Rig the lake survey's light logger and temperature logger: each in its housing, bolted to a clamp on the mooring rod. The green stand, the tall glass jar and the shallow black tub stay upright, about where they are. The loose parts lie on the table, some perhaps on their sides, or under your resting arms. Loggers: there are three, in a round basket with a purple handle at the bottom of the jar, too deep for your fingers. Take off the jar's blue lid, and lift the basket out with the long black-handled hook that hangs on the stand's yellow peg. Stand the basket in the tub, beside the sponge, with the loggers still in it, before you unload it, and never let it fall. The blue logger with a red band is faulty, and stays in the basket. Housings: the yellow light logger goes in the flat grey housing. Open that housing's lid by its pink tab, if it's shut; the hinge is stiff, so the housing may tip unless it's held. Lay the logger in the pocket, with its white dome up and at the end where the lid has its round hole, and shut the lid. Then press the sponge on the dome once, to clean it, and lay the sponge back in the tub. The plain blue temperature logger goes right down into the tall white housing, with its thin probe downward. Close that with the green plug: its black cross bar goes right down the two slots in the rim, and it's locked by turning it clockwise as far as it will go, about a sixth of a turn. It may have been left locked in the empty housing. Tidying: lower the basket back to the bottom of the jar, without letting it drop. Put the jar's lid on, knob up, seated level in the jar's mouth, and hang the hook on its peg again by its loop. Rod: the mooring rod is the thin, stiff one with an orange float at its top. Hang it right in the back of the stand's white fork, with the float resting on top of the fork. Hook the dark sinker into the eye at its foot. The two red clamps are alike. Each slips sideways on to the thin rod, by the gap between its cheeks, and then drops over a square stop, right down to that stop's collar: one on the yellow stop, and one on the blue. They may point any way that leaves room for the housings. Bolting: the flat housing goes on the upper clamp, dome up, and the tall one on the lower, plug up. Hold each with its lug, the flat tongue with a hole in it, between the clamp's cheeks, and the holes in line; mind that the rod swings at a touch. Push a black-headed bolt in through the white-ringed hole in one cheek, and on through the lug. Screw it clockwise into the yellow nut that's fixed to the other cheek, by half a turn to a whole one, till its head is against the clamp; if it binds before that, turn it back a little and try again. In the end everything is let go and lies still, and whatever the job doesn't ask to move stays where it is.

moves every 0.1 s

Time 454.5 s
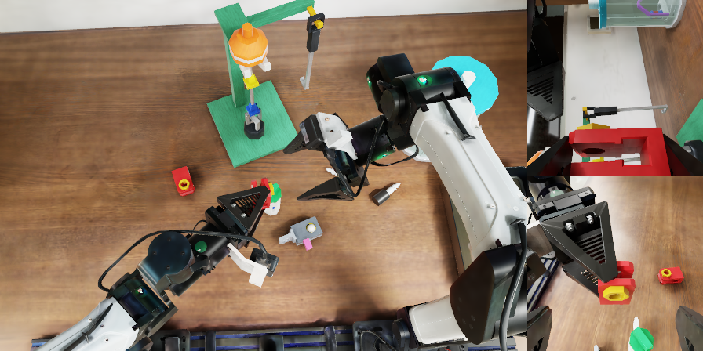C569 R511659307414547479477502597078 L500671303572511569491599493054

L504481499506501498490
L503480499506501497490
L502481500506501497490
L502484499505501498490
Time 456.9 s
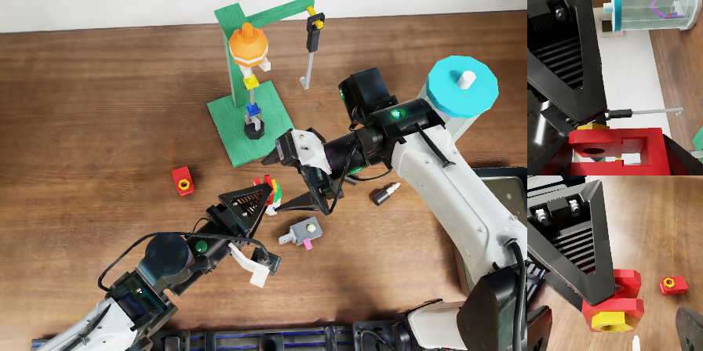C569 R502664305413546480477499597078 L501666302573506568493600499054

R496500498497501500500
R497500499497501500500
R498500499
R498500499
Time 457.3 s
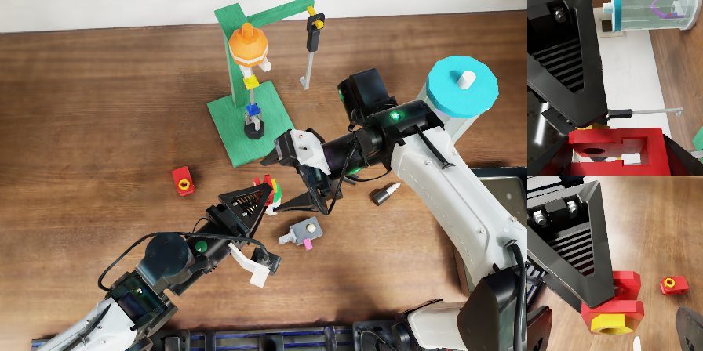C569 R502664305413546480478500598078 L501666302573506568493600499054

R498500499
R498500499
hold
R499500499499500500460
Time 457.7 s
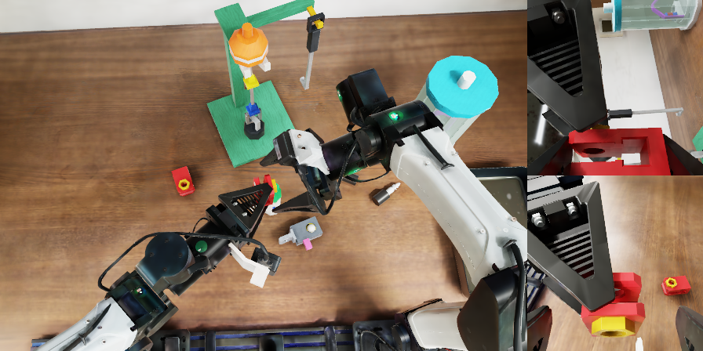C569 R502664304413546480478502598068 L501666302573506568493600499054

R499500499500499500460
R500500500500499500460
R500499500500500500461
R500499501500500500467
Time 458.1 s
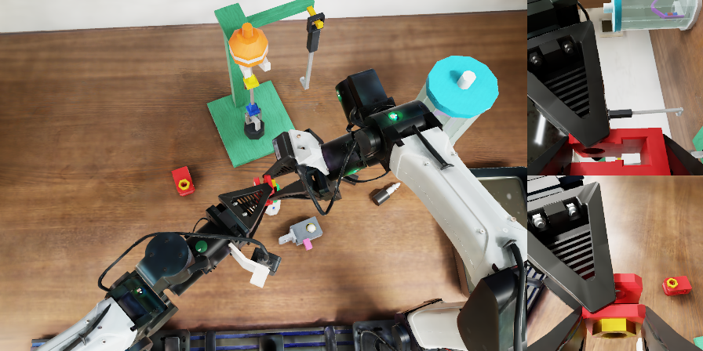C569 R501664304413546480478502598034 L501666302573506568493600499054

R500500500500500500467
R500499500500500500467
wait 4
L500500500500501500520
L500500500500500500520
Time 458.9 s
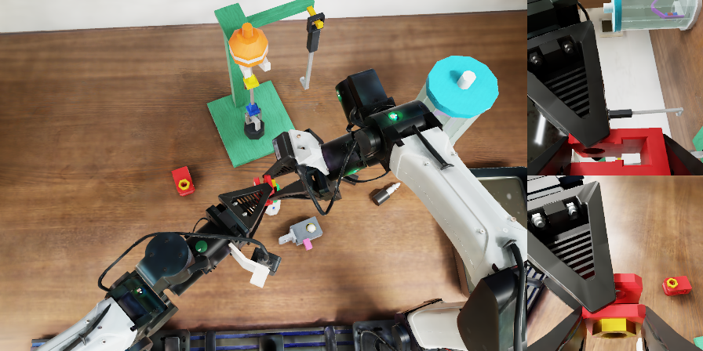C569 R501664304413546480478502598034 L501666302573506568493600499063

L501500499500501500517
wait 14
L496504499500499500500
L491506499500498500500
L484500491502498498500
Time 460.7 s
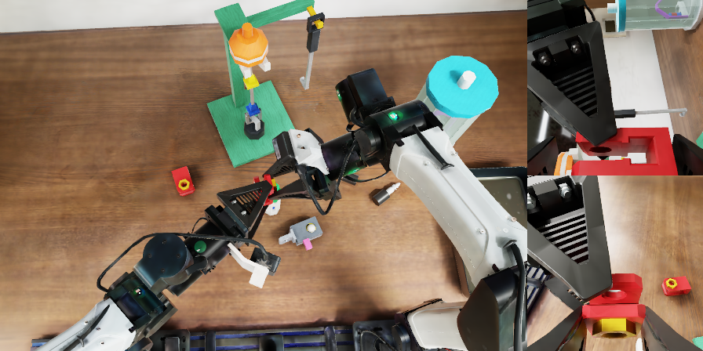C569 R501664304413546480478501598034 L501664302573504568495600500072

L477498485503498497500
R503501502501501500490 L476504478500500500500
R506502505501502500490 L477511477496501504500
R513506502506503500490 L486511484496501503500
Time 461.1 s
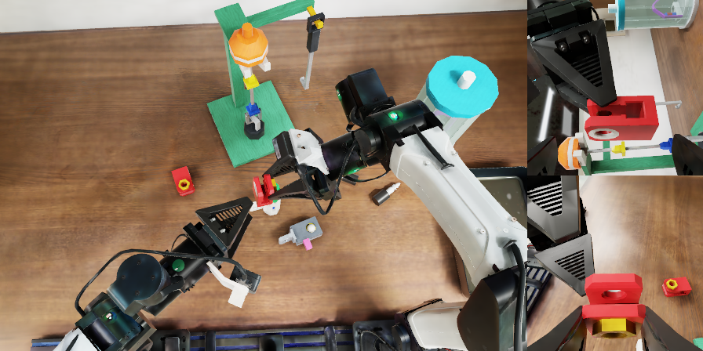C569 R502664304413545480478501598034 L493663295573504568494600500072

R520509499511504501490 L493508494
R524513499518504501490 L498509500
R524516501521504501490 L499512501
R520517506523503500490 L498511501
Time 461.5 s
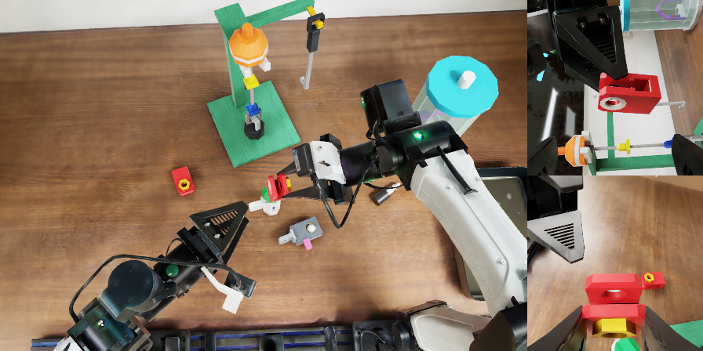C569 R508665306411545493483481597034 L492662294574503568495600501072

R518518510523503499490 L498511501
R515517516524503499490 L498511501
R514517519524503498490 L499508501
R512516524523502498490 L499504501
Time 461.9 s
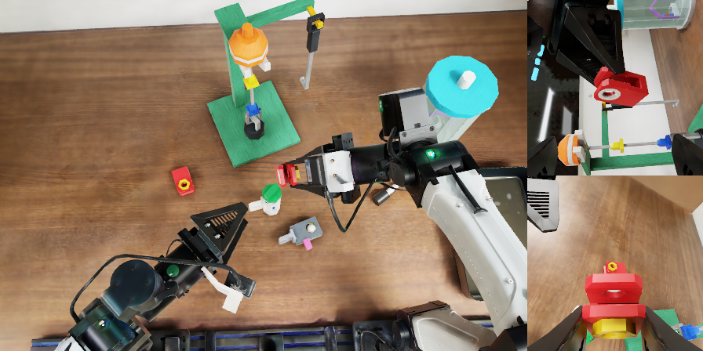C569 R511666312410543509486453587034 L492664294573505568494600500072

R510516528523502498490
R509517534524502498490
R508522536521503498490
R507526539518503498490
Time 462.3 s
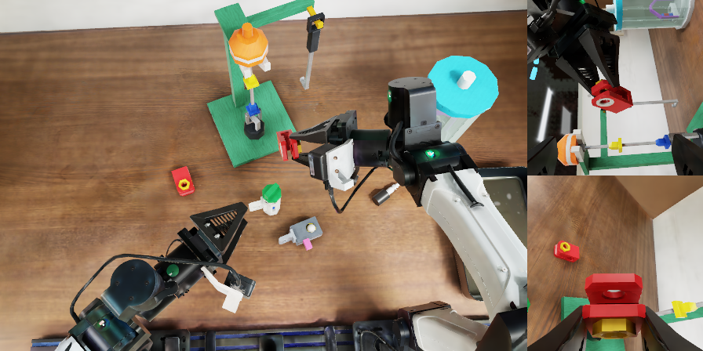C569 R512664325410536523488426566034 L492665294573505568494600499072

R507527541515503498490
R507526531509503498490
R507525531509503499490
R505521536512502500490
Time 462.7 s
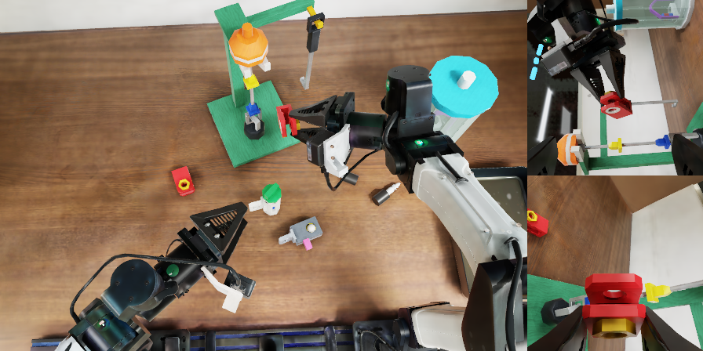C569 R512666337410530531489414550034 L492665294573505568494600499072

R506523535510502500490
R505523536510501500490
R504516540513500502490
R504514540513500502490
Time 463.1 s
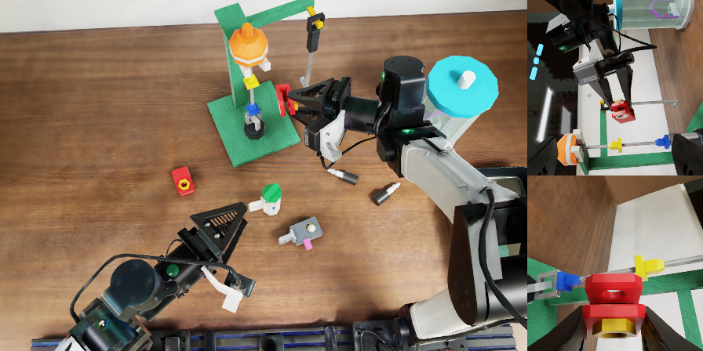C569 R512670349409523535491407536034 L492665294573505568494600499072

R504518539512498503490
R503520540513497503490
R503519536511497503490
R497524532511494503490
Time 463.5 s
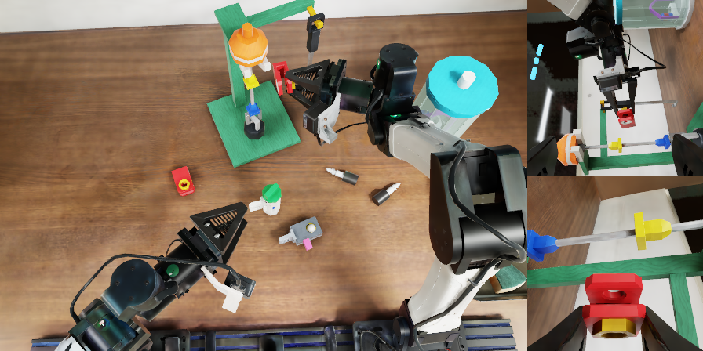C569 R511673362407513535493402518034 L492665294573505568494600499072

R491524531514491504490
R493522522508493503490
R485523508502492503490
R477515500502491503490
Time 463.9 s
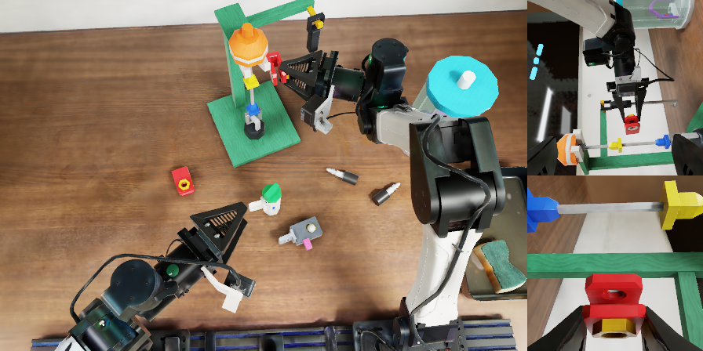C569 R508676369404504528496400503034 L492665294573505568494600499072

R471513499502491503490
R475517498498493502490
R482516498496495501490
R486513499496497501490
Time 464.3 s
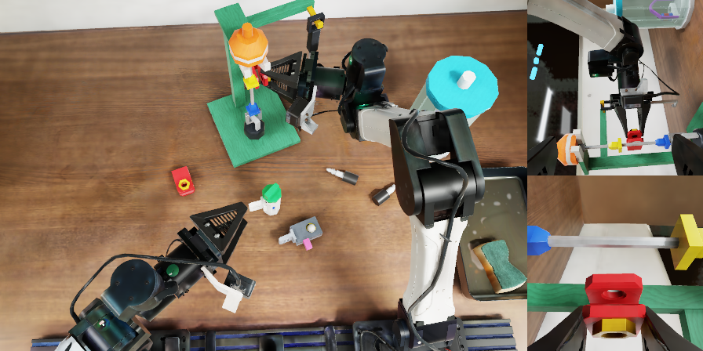C569 R499677368402501519499400499034 L492665294573505568494600499072

R488511499497498501490
R489512499496499501490
R491513499495500500490
R492513500495500500490
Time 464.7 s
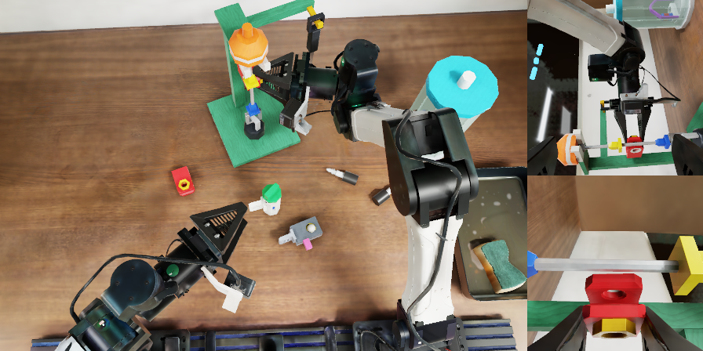C569 R495676366401500515500400498034 L492665294573505568494600499072

R492513501496500500490
R493513502496500500490
R496514501496501500490
R499515501496502500490
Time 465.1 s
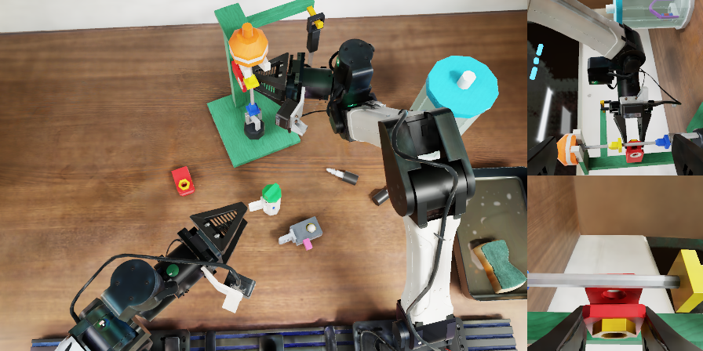C569 R493676365401500514500400498034 L492665294573505568494600499072

R501515501496502500490
R501516501495502500490
R501517501494502499490
R501517501494502499490
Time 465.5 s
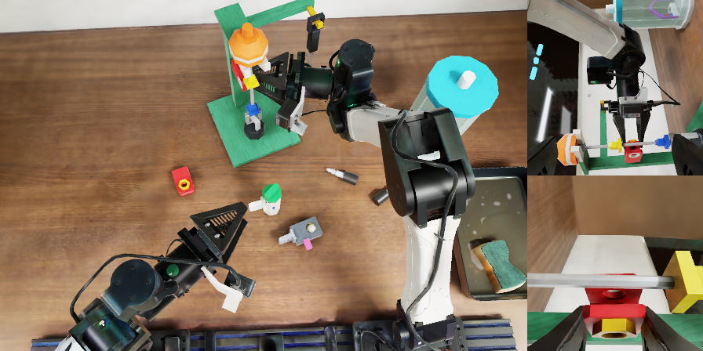C569 R493675365401499514500400497034 L492665294573505568494600499072

R501517501494502499490
R501516501495502499490
R501515501496502499490
R501509501497502500490
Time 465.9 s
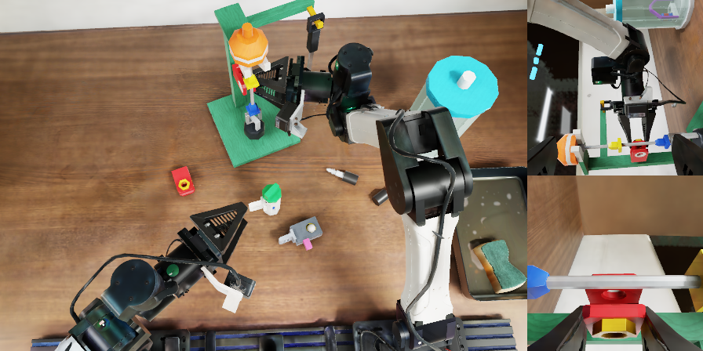C569 R493679365401500514500400501034 L492665294573505568494600499072

R501504501
hold
hold
hold
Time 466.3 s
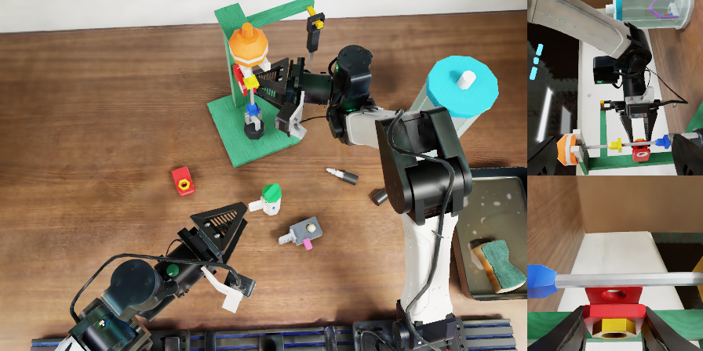C569 R494680366401500516500400502034 L492665294573505568494600499072

hold
hold
R501500498
R502501496
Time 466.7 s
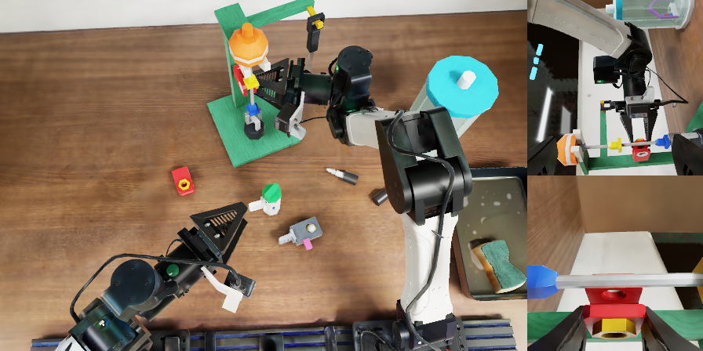C569 R494680365401500516500400502034 L492665294573505568494600499072

R502500494
R503498494
R503495494
R503491493
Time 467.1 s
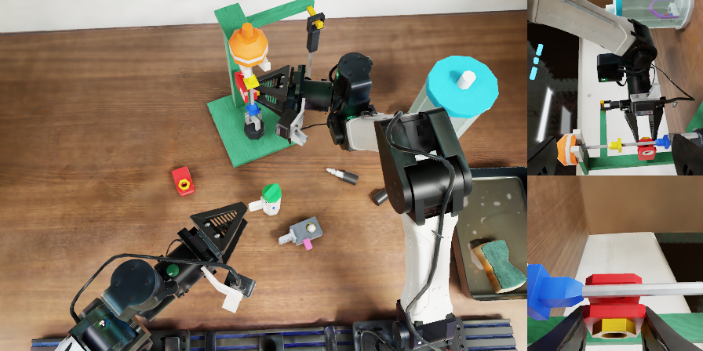C569 R494683363401501516499400505034 L492665294573505568494600499072

R503489495
R502486498503500501490
R502484499504500501490
R502484499503500501490
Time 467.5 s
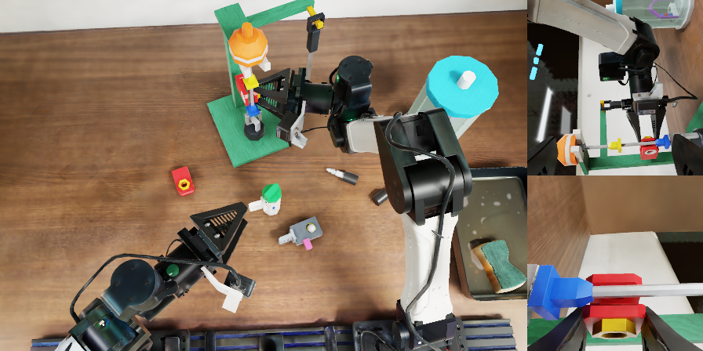C569 R494684363401501516499400505034 L492665294573505568494600499072

R502484499503500501490
R502484498503500501490
R502484498504500500490
R501485499504499500490
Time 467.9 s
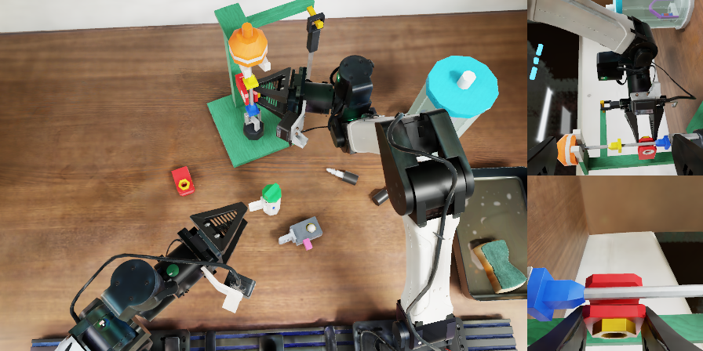C569 R494682362401501516500400505034 L492665294573505568494600499072

R501489500503499500490
R501496500
hold
hold
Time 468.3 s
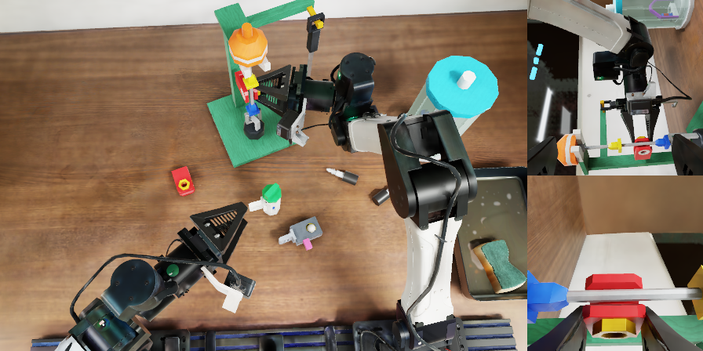C569 R494680362401501516500400503034 L492665294573505568494600499073

hold
R499498501
R500498501
R500498502
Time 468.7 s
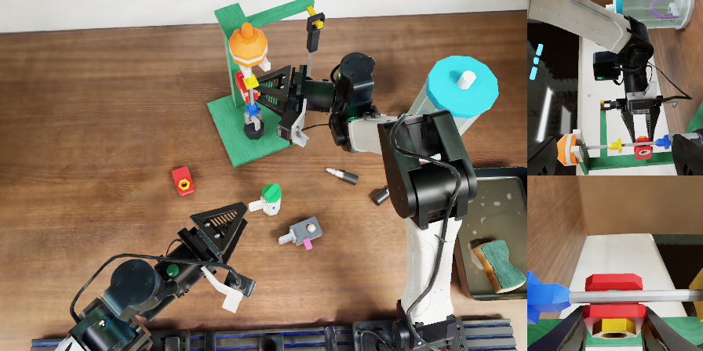C569 R494681362401501516499400503034 L492665294573505568494600499073

R501498500
R501498499
R502499497
R503499496
R504499495500501500490
R505500493
R506503490
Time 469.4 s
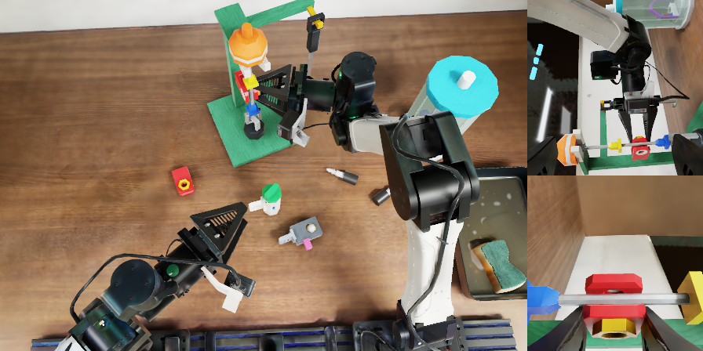C569 R495679361401500515500400502034 L492665294573505568494600499073

R507505488
R508506487
R507506487
R506505488
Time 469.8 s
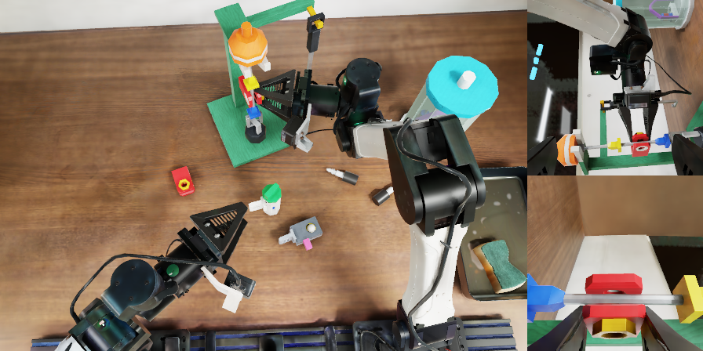C569 R496679358401500516500400501034 L492665294573505568494600499073

R505505487
R505505487
R505506486
R503506488
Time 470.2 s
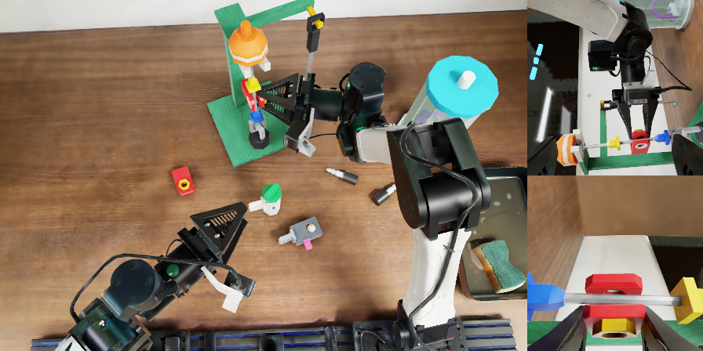C569 R498678356401500517500400501034 L492665294573505568494600499073

R502507491
R502507493
R502507493
R502507493
R502507493
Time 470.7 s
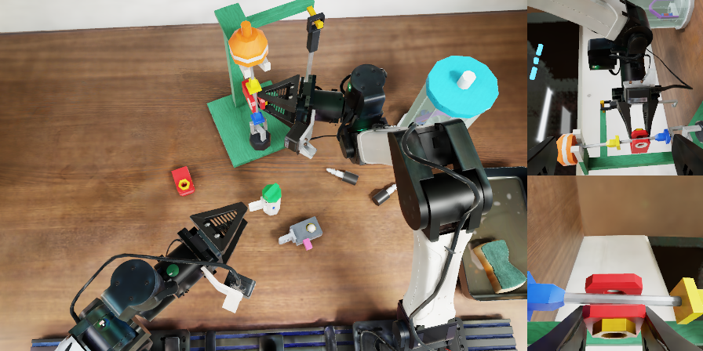C569 R498678355401500517500400501034 L492665294573505568494600499073

R501507494
R501507496
R500507497
R500507497
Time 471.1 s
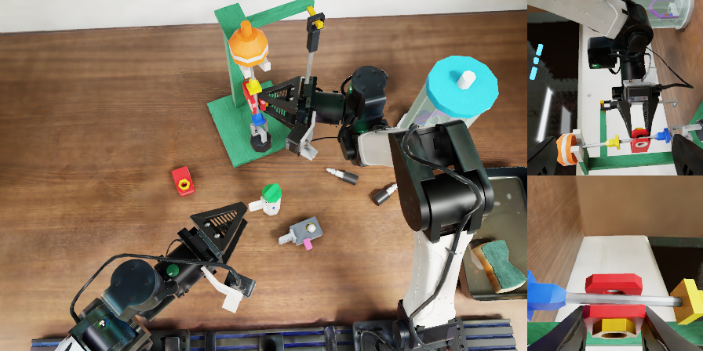C569 R498678355401500517500400501034 L492665294573505568494600499073

R500506497
R500506498
R500505498
R500505498
R499504499
R500504499
R500504499
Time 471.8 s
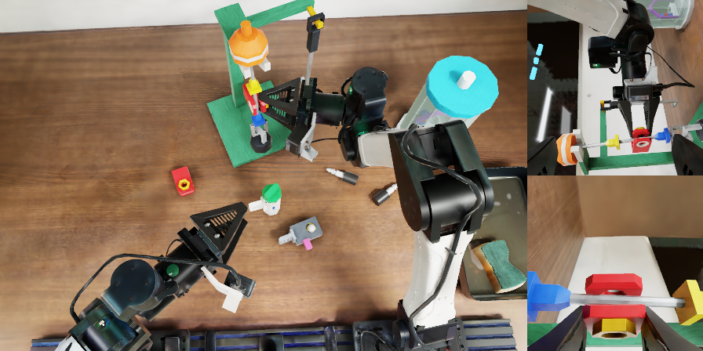C569 R498679354401500517500400501034 L492665294573505568494600499073

R500504499
R499503500
R499503500
R499503500
R500503500
R500503501
R500503501
R500502501
R500502501
R500502501
R500502501
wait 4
R500503500
R500505500
R499507500
R500509500
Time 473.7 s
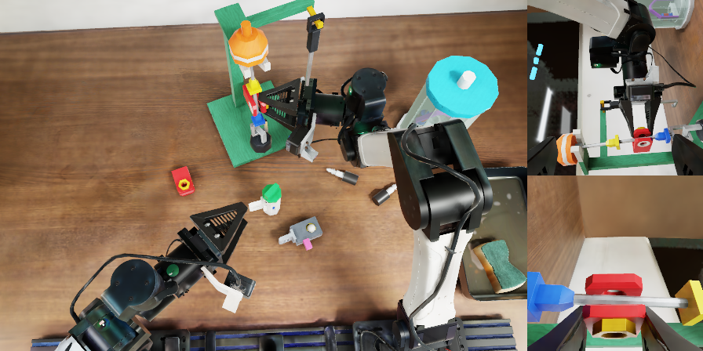C569 R498679354401500516500400501034 L492665294573505568494600499073

R500511499
R500513499
R500514498
R500515498
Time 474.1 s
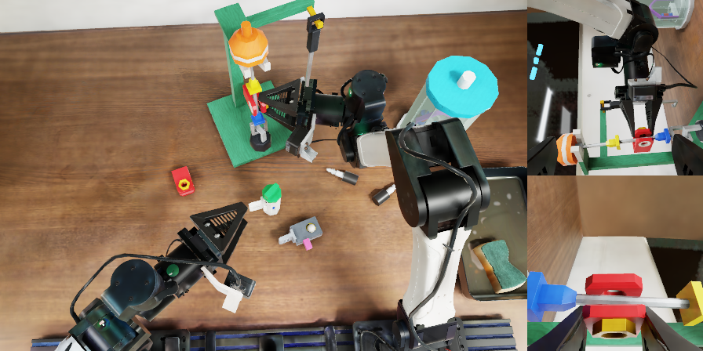C569 R498680354401499517501400498034 L492665294573505568494600499073

R500517498
R500519497497500499490
R501520497496500499490
R501522497496500499490
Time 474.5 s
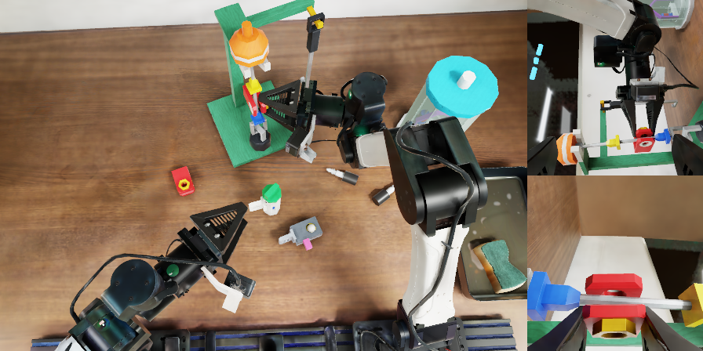C569 R498680355401498517501400495034 L492665294573505568494600499073

R501525497495500499490
R501527497494500499490
R501526496492500498490
R500525495491500498490
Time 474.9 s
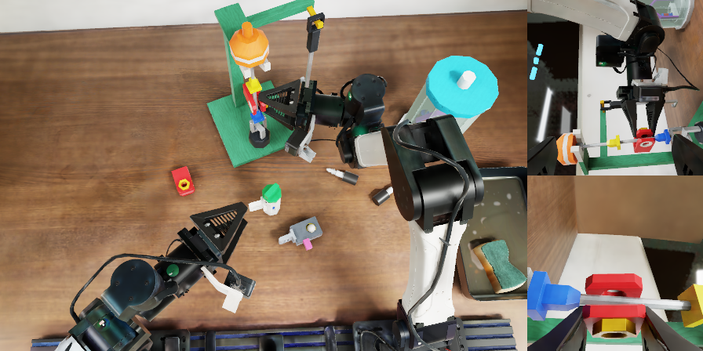C569 R498680355402497517502400492034 L492665294573505568494600499073

R500524494491499498490
R501524494491499498490
R501524495491499498490
R501524495491499498490
R501524494491499498490
R500524494491499498490
R500524494491499498490
R501524494491499498490
R501524494491499498490
R501524494491499498490
R500524494491499498490
R500500500500500500490
hold
R500502499
R500503499
R498494500501500500490 L496504514500498500479
R497486501503499501490 L491508528500497499479
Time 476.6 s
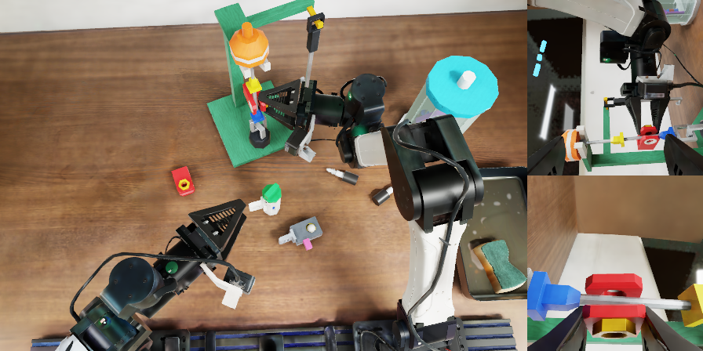C569 R498680355402497517502400492034 L491664297571502570496600501058

R497485502504499501490 L493512523499498500489
R497484502504500501490 L494517521498502501500
R497483503503500501490 L492512524500503500500
R497482504504501501490 L488513531499503500500
